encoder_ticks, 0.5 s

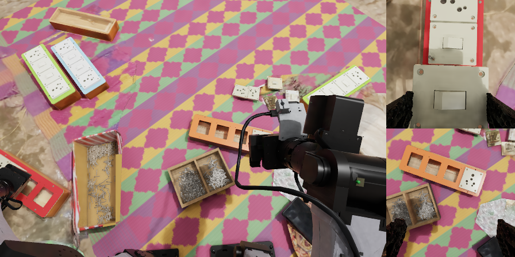R joints -14 78 98 -85 -6 -12, 275 -194 296, 44 1 -90, 0 -100 -1, 94. L joints 57 106 83 -37 -1 -1, 250 538 113, 25 41 -88, 85 -53 -1, 73. Camera 145 -1 764, 36 -3 -93, -7 -100 0
1890,2930,3163,1084,1974,1906,94,2692,3258,2994,1622,2037,2035,73

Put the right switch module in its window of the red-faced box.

1890,2930,3163,1084,1974,1906,94,2693,3271,2956,1672,2039,2038,62
